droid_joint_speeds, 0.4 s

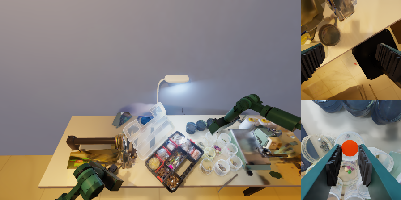R joints -51 49 40 -65 56 66 4, 554 -389 124, 15 8 -98, 43 -90 0, 25. L joints 87 106 -60 -95 15 91 -13, 287 189 117, 22 -13 -97, -50 -86 0, 80. Torso joints 91. Base. Camera 58 -1 899, 71 1 -71, 1 -100 -1

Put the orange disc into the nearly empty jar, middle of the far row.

[-0.02, 0.02, 0.00, 0.04, -0.01, -0.03, -0.02, 0.73, 0.00, 0.00, 0.00, 0.00, 0.00, 0.00, 0.00, 0.00, 0.000, 0.000, 0.000, 0.000]
